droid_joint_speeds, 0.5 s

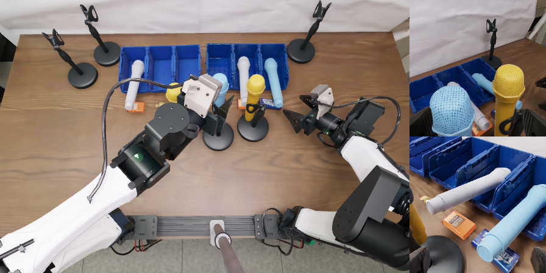R joints -28 90 40 0 -60 -41, 357 -277 151, 70 60 -38, 63 -77 -5, 74. L joints -46 71 51 7 -8 -5, 311 -32 320, 78 -59 -23, -59 -81 6, 66. Camera 57 -4 791, 30 1 -95, 0 -100 -1

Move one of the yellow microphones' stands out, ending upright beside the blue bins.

[0.00, -0.08, -0.18, -0.11, -0.18, -0.25, 0.20, -0.29, 0.17, -0.40, 0.85, -0.08, 0.03, 0.30]
